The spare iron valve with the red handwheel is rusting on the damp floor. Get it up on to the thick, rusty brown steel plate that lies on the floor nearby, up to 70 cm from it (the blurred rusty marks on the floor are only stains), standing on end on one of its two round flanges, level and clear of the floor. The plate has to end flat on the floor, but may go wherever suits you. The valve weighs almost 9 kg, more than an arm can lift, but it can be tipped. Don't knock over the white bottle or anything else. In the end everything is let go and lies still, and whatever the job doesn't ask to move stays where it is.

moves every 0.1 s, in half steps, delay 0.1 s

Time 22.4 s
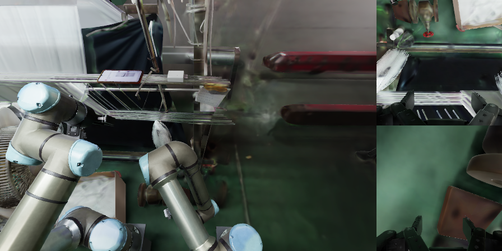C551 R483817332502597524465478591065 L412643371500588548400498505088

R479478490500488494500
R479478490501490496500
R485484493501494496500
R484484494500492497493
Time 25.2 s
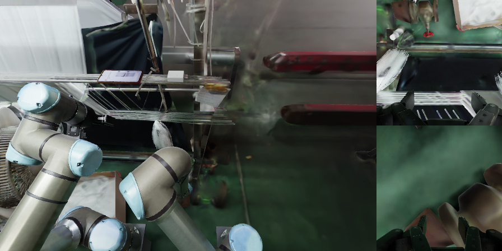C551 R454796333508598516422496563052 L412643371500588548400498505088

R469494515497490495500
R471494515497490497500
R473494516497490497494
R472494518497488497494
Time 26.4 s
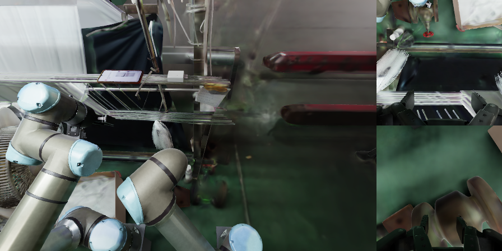C551 R437794342512599511411506545046 L412643371500588548400498505088

R471502515500486497500
R471502515498486499500
R470502516500488497500
R477504515500490497500
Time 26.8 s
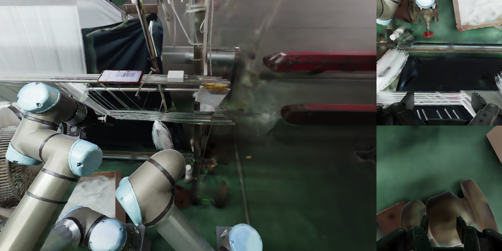C551 R433794344512599512408507538046 L412643371500588548400498505088

R475504513501488498500
R474506512500486500500
R470506511503484500500
R472506511503484500500
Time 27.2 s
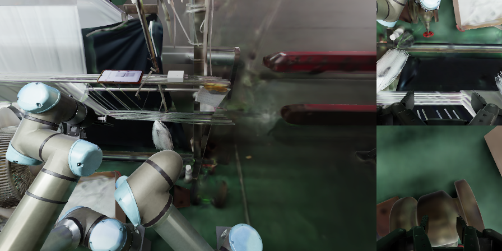C551 R428794346512598513405508530046 L412643371500588548400498505088

R477506509503486500500
R481506510502488501500
R482506506503488500500
R482506506504488501500
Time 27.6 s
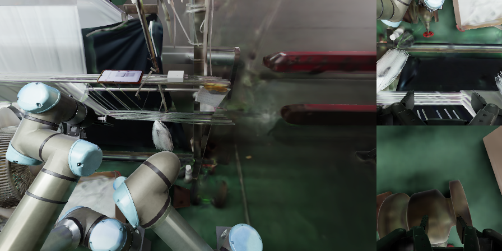C551 R423795348510598516403507521046 L412643371500588548400498505088

R482506503506488502500
R485508503505488504500
R487508502504488501500
R490508502504490501500
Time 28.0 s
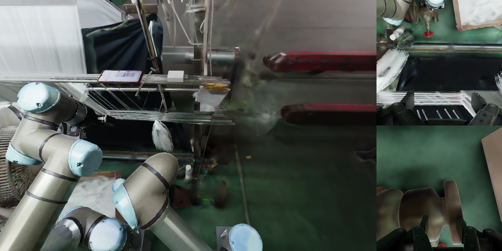C551 R420796348508598519401505514046 L412643371500588548400498505088

R489506504504492501500
R490504502503494503500
R493506499502494501500
R492504501503494503500
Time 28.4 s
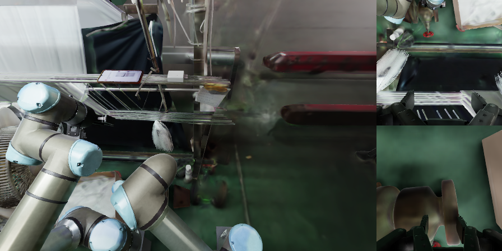C551 R419796349506597522401504510046 L412643371500588548400498505088

R494508498503494503500
R496506499504494501500
R496506499503494500500
R496504499503494500500
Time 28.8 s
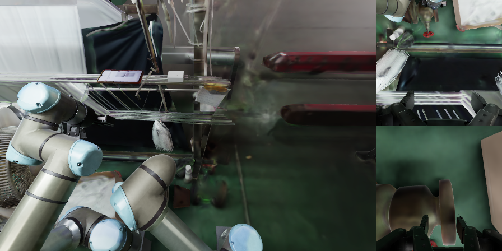C551 R417797349504597524400502506046 L412643371500588548400498505088

R494506500
R494506500502496501500
R497506500502494501500
R494504500503494503500
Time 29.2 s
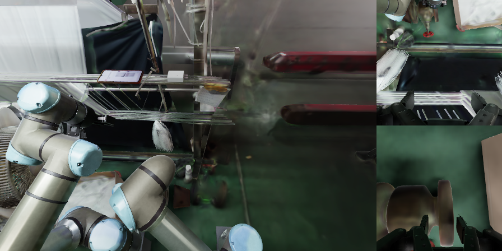C551 R416798349503597525400502504046 L412643371500588548400498505088

R496506499503494503500
R496506499
R497504500502496501500
R496504499503496500500
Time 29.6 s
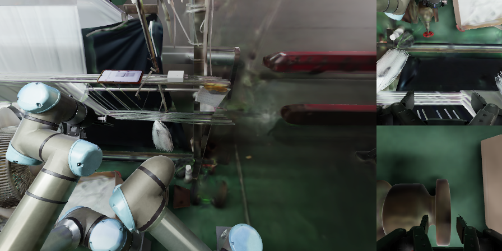C551 R415798349500596526400500500046 L412643371500588548400498505088

R496504499
R498506499
hold
hold
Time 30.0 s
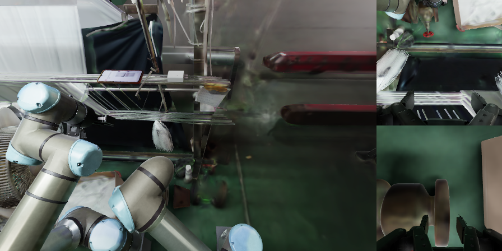C551 R415798348500596528400500499046 L412643371500588548400498505088

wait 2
R500508503
R500516506
R500520506
R500518506
R500516506
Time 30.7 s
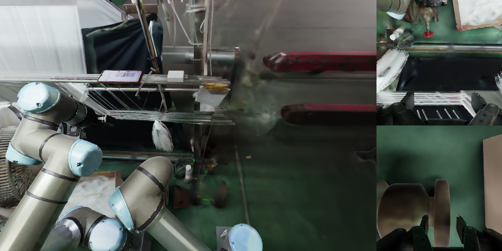C551 R415801349500596528400500499046 L412643371500588548400498505088

R500516506
R500514506
R500512503
R502510504
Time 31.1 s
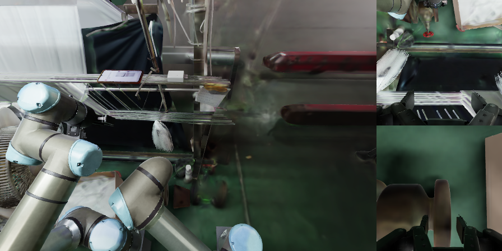C551 R415804350500596528400500499046 L412643371500588548400498505088

R502510504
R502510504
R500508503
R500508503
